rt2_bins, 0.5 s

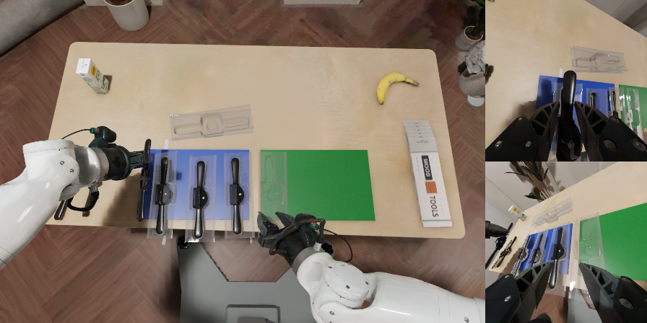R 384 -17 106, 62 46 -64, 16 -87 -47, 43. L 503 307 116, 36 -32 -88, 9 -92 37, 24. Camera 293 32 854, 29 3 -96, 7 -100 -1

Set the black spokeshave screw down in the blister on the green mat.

0 131 141 140 173 141 141 120 129 80 158 79 124 128 255
